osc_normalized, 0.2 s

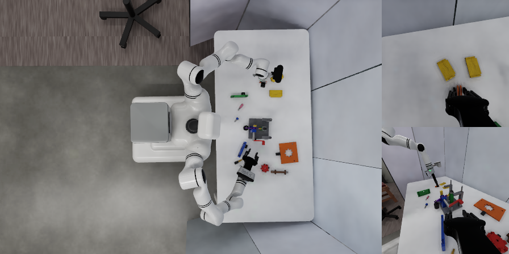R 344 -150 100, 42 78 -47, 88 -48 -1, 38. L 439 279 19, 25 -4 -97, -17 -99 0, 21. Camera -17 -50 2007, 0 3 -100, 100 -2 0

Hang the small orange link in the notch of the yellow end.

[0.000, 0.000, 0.000, 0.000, 0.000, 0.000, -0.30, 0.003, 0.001, -0.021, 0.000, 0.000, 0.000, 0.24]
